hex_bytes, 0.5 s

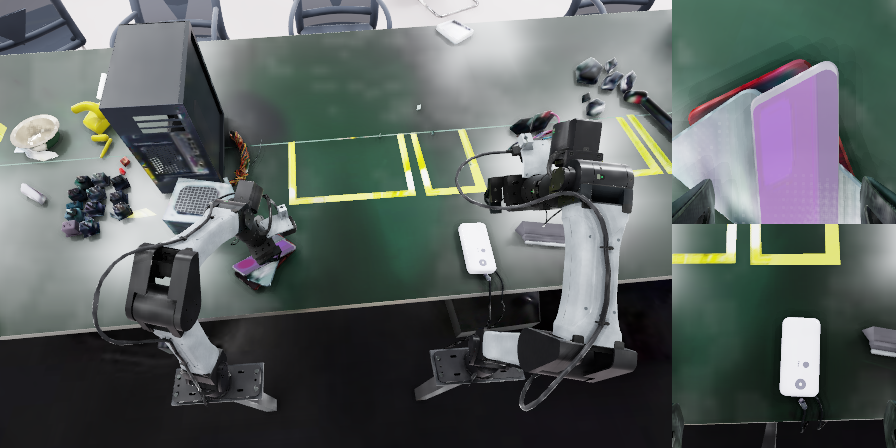R 348 618 424, -3 86 51, 100 -1 8, 98. L -194 891 447, 23 96 15, 48 2 -87, 71. Camera 946, -1 86 50, 100 2 0

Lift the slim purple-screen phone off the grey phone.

8008008008008008000007BD81B89D7937B37E2489
